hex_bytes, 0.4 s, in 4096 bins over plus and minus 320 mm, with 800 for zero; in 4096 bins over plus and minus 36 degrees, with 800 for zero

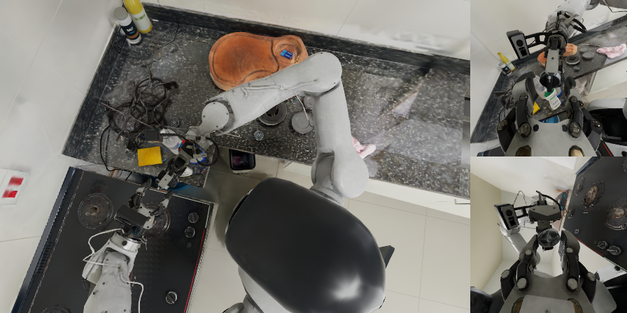R -208 681 61, -62 8 -78, -15 96 22, 42. L -216 678 51, 47 6 88, 85 25 -47, 54. Camera 1010, 0 98 20, 100 0 0

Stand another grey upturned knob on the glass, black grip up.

800800800800800800C728027F97FF814809802C6D
